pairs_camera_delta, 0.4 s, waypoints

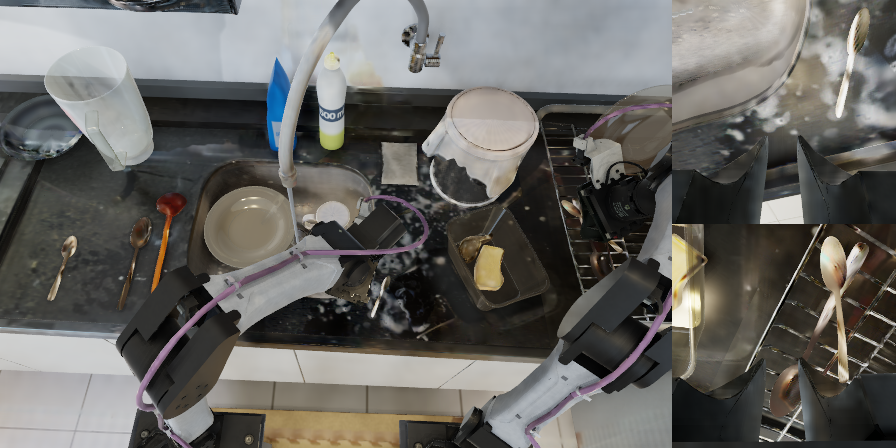R 452 9 793, -16 11 98, 89 -42 19, 24. L 25 130 834, 11 22 97, 93 31 -18, 22. Camera 849, 1 -48 -88

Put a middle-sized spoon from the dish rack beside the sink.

R: position x=+59 y=-10 z=+9 rotation rx=+1.7 ry=-3.8 rz=-9.9 grip=+1 | L: position x=+69 y=-17 z=+7 rotation rx=-0.8 ry=+2.4 rz=+3.1 grip=-1
